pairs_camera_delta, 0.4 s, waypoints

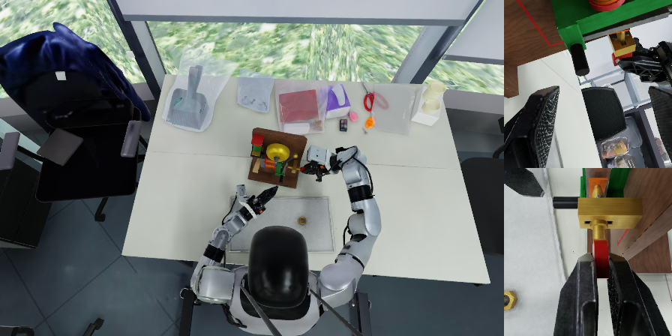R 173 6 965, -68 19 71, 20 -88 43, 8. L 70 71 974, 74 -64 19, 14 -13 -98, 59. Camera 1038, -1 -41 -91

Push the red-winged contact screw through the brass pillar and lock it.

R: position x=-4 y=+2 z=+0 rotation rx=-1.0 ry=-0.8 rz=+0.1 grip=+15 | L: position x=+6 y=+12 z=-1 rotation rx=+3.5 ry=-3.4 rz=+7.6 grip=+1
